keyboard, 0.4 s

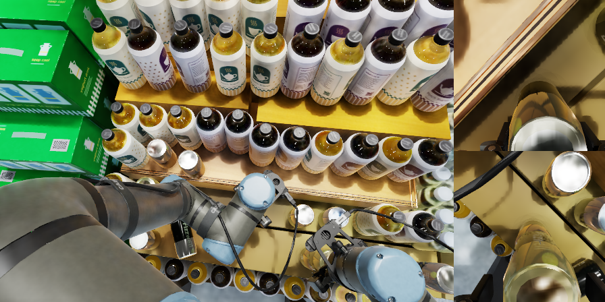R 199 728 -48, 0 100 1, 79 0 61, 88. L 12 846 99, -1 100 0, 61 0 -79, 65. Camera 950, -7 94 33, 100 8 0

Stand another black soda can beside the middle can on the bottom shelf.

R> r7 w1 k1 x59 L> a1 f3 x35
